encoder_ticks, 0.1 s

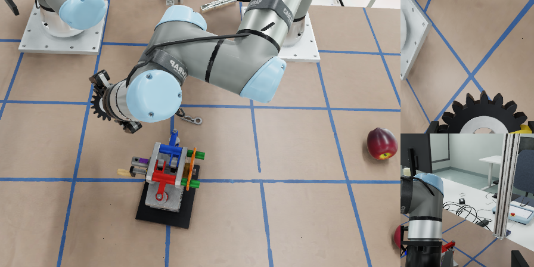R joints 42 -131 131 -94 -16 -89, 445 -277 433, 74 61 -28, 64 -76 4, 54. L joints -115 -120 -80 -87 54 -152, 434 -149 175, -49 -42 -76, 56 52 -64, 78. Camera 866 18 799, -50 6 -87, 2 100 6
2528,563,3537,980,1866,1039,54,739,678,1135,1055,2666,316,78

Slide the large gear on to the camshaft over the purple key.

2569,565,3571,804,1864,1181,54,875,646,1255,679,2556,635,65
